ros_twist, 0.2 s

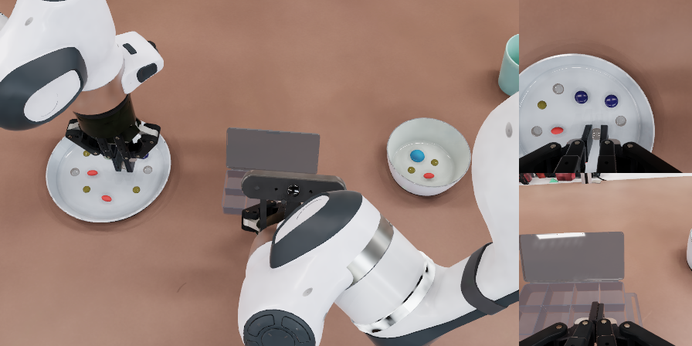R 446 -15 29, 79 -4 -62, -5 -100 0, 1. L 500 234 36, 0 0 -100, -5 -100 0, 13. Camera -3 -6 854, 51 4 -86, 5 -100 -2

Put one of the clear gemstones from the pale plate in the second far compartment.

right_twist: {linear: {x: 0.000, y: 0.000, z: 0.000}, angular: {x: 0.00, y: 0.00, z: 0.00}}
right_gripper: {position: 0.000}
left_twist: {linear: {x: -0.030, y: -0.232, z: 0.084}, angular: {x: 0.00, y: 0.00, z: 0.00}}
left_gripper: {position: 0.000}
